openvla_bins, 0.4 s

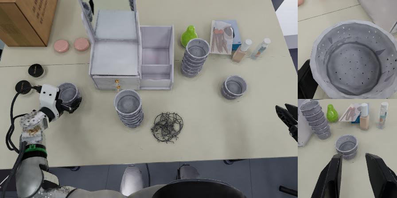R 365 24 552, -28 -68 67, 96 -14 26, 29. L -276 -13 708, 32 -54 78, 93 34 -14, 76. Camera 694, 0 -37 -93

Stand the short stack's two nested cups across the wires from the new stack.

128 128 128 128 128 128 97 160 174 103 145 145 135 114
